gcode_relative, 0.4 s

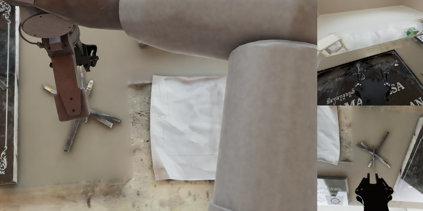R 416 -38 52, 0 0 -100, -10 100 0, 21. L 475 342 138, 80 -20 -57, -26 -96 -2, 70. Camera 150 -172 757, 24 -3 -97, -6 -100 1

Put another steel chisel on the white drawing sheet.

T1 G91 G1 X0.4 Y3.3 Z-4.6 A-0.2 B0.3 C1.5 S21.4
